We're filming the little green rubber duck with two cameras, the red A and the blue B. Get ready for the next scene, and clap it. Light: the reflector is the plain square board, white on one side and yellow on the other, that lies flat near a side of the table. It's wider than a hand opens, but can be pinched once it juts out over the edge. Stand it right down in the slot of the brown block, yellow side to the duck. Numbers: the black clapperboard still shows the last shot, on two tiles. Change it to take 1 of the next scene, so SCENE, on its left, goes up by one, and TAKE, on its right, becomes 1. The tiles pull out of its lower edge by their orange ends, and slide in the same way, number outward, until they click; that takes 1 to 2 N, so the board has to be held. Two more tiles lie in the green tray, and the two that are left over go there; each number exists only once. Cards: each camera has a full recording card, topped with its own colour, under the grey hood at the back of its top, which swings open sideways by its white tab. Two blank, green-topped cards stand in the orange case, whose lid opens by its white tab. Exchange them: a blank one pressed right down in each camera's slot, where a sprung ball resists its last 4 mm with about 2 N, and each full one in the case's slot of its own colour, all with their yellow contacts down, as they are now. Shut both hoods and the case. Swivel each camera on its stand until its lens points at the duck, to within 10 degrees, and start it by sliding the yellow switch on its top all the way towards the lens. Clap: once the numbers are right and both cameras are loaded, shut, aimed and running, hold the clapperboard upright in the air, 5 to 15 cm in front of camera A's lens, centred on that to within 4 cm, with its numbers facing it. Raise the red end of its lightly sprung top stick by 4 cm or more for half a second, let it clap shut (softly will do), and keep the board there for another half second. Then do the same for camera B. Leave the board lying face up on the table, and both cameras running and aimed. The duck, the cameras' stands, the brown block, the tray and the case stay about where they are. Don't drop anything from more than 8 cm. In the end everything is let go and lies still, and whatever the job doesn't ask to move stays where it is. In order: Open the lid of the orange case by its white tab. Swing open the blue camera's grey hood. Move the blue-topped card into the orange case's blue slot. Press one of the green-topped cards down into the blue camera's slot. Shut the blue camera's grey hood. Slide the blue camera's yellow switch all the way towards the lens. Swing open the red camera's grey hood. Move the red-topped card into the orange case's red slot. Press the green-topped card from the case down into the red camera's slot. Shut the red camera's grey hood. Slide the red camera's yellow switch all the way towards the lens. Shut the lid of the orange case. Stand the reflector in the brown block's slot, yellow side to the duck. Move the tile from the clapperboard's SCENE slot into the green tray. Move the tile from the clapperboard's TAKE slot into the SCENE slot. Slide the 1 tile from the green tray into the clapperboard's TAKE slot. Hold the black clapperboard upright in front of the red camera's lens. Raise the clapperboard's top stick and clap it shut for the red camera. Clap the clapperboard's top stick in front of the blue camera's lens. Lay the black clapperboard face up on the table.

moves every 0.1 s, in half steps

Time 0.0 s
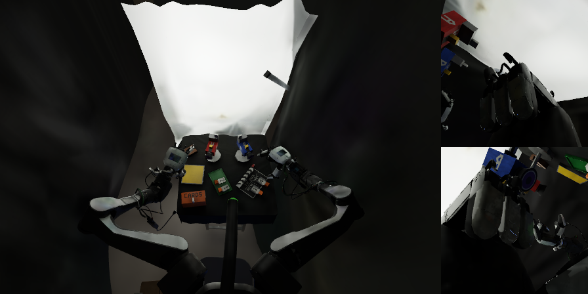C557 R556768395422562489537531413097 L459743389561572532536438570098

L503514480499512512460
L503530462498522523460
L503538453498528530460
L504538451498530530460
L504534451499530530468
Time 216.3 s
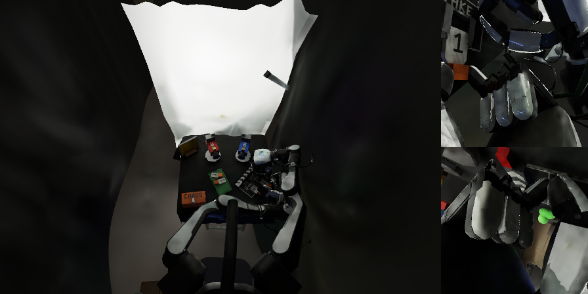C557 R551792396477576439595504469000 L563790375474595516553500585019

R498522496 L482504514
R498522496 L485502510
R498522496 L485502510
R498522496 L482502514
R498522496499498494500 L480504514
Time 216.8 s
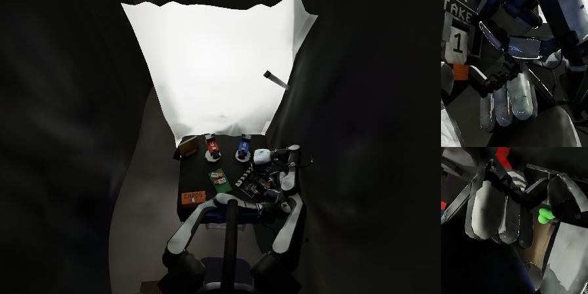C557 R551792396477576439595504469000 L562790376475596515554500584019

R498522496 L480504514
R498522496 L486502512
R498522496499498494500 L490502507
R498522496499498494500 L493504504
R498522496499498494500 L493502504
R498522496499498494500 L493502504
R498522496499498494500 L493504504
R498522496499498494500 L493502504
R498522496499498494500 L493502504
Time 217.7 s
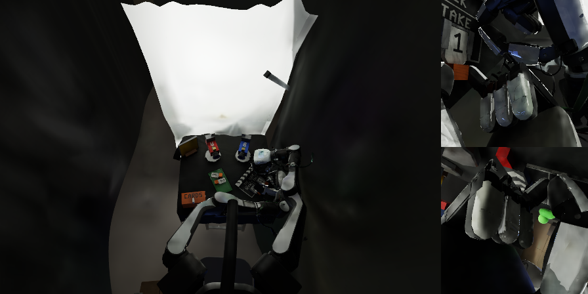C557 R551792396477576440595504469000 L561790377475596515554500584019

R498522496499498494500 L495502503
R498522496499498494500 L495502503
R498522496499498494500 L495502503
R498522496499498494500 L495502503
R498522496499498494500 L495502503
R498522496499498494500 L496502502
R498522496499498494500 L495502503
R498522496499498494500 L497500504
R498522496499498494500 L497500504
R498522496499498494500 L497500504
R498522496499498494500
R498522496499498494500
R498522496499498494500 L496500502500500500517
R498522496499498494500 L496500502500500500517
R498522496499498494500 L496500502500498500514
R498522496499498494500 L504498498500500500509
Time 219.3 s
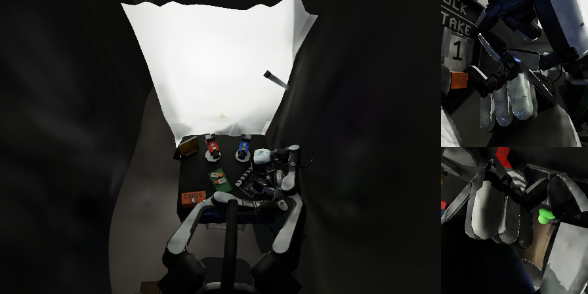C557 R551792396477576440595504470000 L559790379475595516553500585024

R497522495497498495500 L510496493500502500507
R498522496497498495500 L510496493499502498506
R498522496499498494500 L510496493499502498505
R498522496499498494500 L510498493499502498505
R498522496497498495500 L508470494499506498505
R498522496497498495500 L504442495497510499505
R498522496497500495500 L496450502495522498505
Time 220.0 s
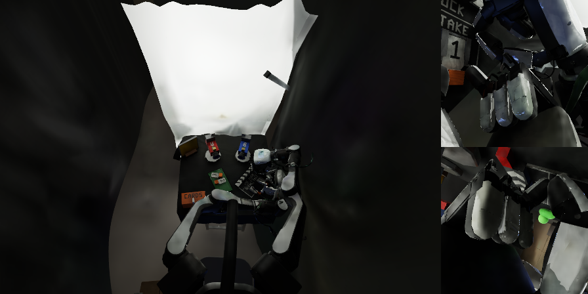C557 R551792396477576440595505470000 L558786378474595515556502583026

R498522496499500494500 L496468509494534496500
R498522496499498494500 L489492510493542499500
R500522496499498494500 L483504506491544500500
R500522496499498494500 L481502507494544501500
R498522496499498494500 L482500509496544500500
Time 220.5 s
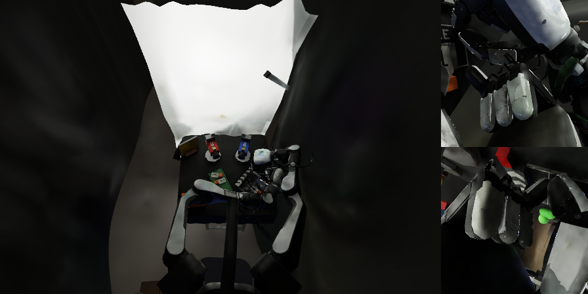C557 R551792396477576440595504469000 L555782380479596519580506560026

R498522496499498494500 L482500509496544502500
R500522496499498494500 L479500508499544503500
R498522496499498494500 L479500508499544503500
R498522496499498494500 L479500506499544503500
R498522496499498494500 L477500507501544502500
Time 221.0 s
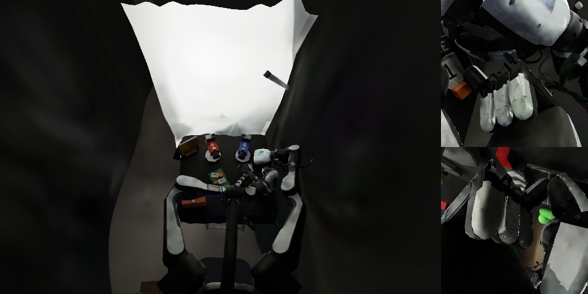C557 R551792396477576440595504469000 L551782383483595526596509528027

R498522496499498494500 L477500507501544502500
R498522496499498494500 L475500508504544503500
R498522496499498494500 L475498508503542501500
R502500495499498494500 L474498506503544501500
R503482496497498495500 L474498506505544502500
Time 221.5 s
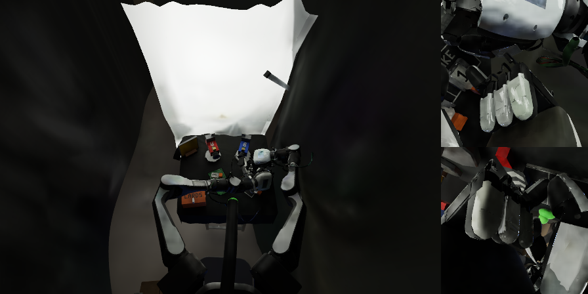C557 R551792396478576439595504470000 L546781385491594533599510497027

R504478495 L484500504503528501500
R514454497504502495500 L482502505500524500500
R532430497507504496500 L482502505504532498500
R539432502508508498500 L487500500502528499500
R537432506518514491500 L476504506500528500500
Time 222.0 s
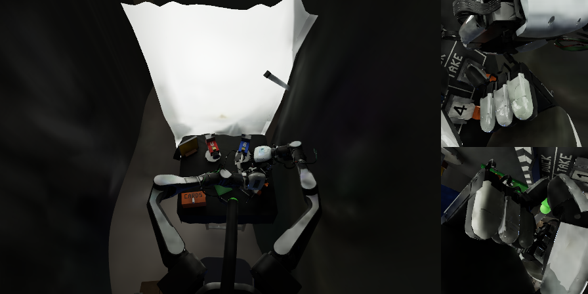C557 R553782395480578441595500469000 L541781387501592538595511471027

R524430503525520483500 L477500507504538498500
R514418497529520483500 L473498509504544495500
R515412499532522484500 L469500514504542494500
R521416501534522483500 L480502505501526497500
R521420501534522483500 L492504497497510499500
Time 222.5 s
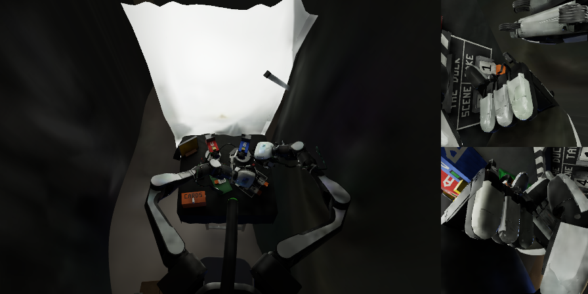C557 R554766394486591461589494454000 L535781391513590541585511448027

R513422500532522484500 L503500492
R512422501533520485500 L507500487
R508426503533518485500 L505502488
R505436502528514488500 L505502488
R504448503523510488500 L504500491
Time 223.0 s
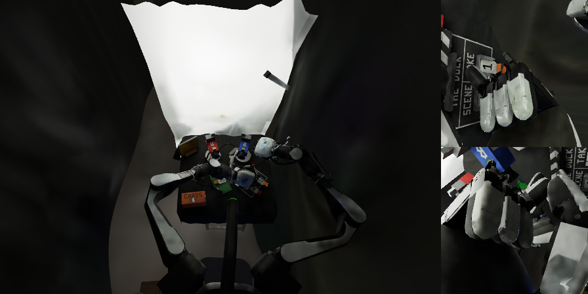C557 R555751394494598483579494439000 L534781391514590540584511447027

R503470501514506493500 L505500493
R503476501513504495500 L504500495
R502476499512506496500
R503474501511506495500
R503478501509504495500
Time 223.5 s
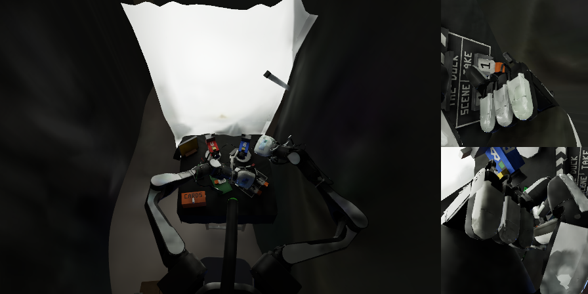C557 R556746395499600492576496435000 L535781390514591540584510447027

R500480500509504495500
R500482500509504495500
R500480500509502495500
R500484500507502496500
R502490499
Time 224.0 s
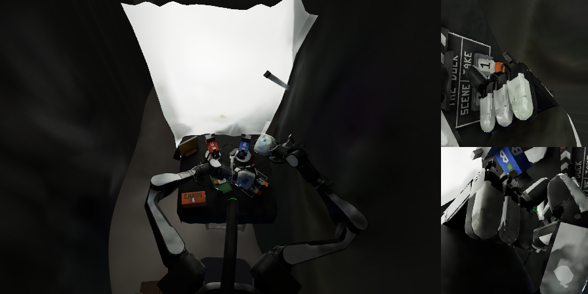C557 R556742395502600498574497432000 L535781390514591540584510447027

R502496499
hold
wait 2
L504514500500502500496
L507524501500504500500
L506524499
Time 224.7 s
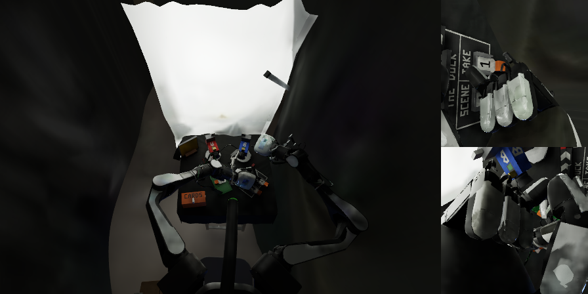C557 R556742395502600498574498432000 L536783389515591540583510445027

L501520502
L501518502
L499520503
L498514501
L499512503
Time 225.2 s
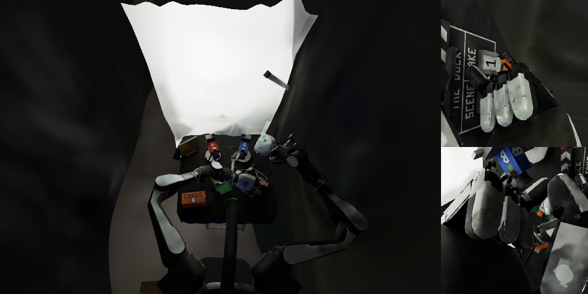C557 R556742395502600498574498432000 L537787389515591540582511444027

L499512503
L497516504
L497516504
L497510504
L498506501
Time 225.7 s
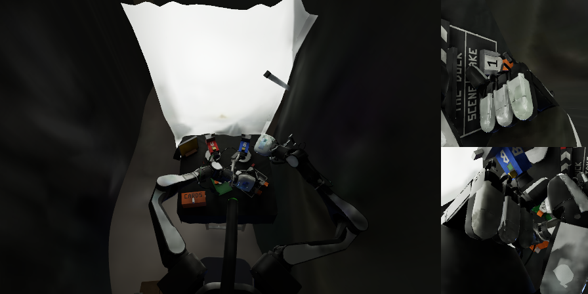C557 R556742395502600498574498432000 L537789389517590540582510443027

L496506502
L495508503
L496508502
L496508502
L496506502
L495506503
L495506503
R500500500500500500530 L495488503499498503505
R500500500500500500530 L495470503499498503505
R500500500500500500526 L497454504
R500500500500500500516 L496444506
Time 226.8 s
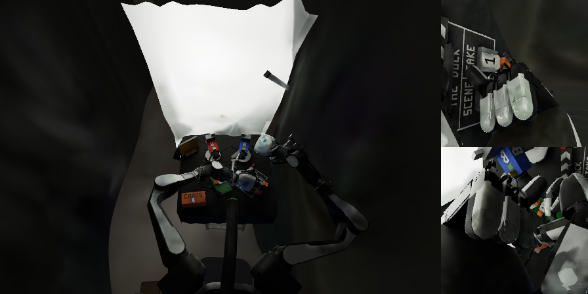C557 R556742395502600498574498432017 L536787388514592538582511444027

R500500500500500500510 L490442498490494494500
R500500500500500500507 L479448490476488492500
R500500500500500500506 L470456486467484492500
R500500500500500500505 L470460486467482492500
R500500500500500500505 L471462483467482492500
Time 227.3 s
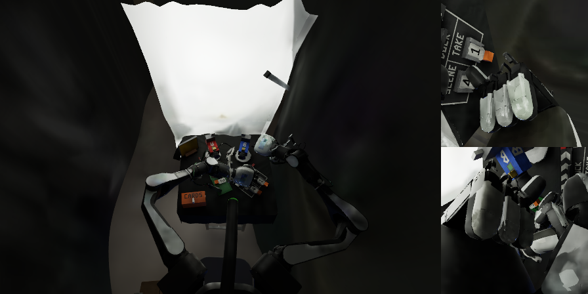C557 R556742395502600498574498432023 L532777385514597518588496453027

R500500500500500500505 L471462483467484492500
L472462485469484491500
L470462486469482491500
L471464483467482492500
L471464483467482492500
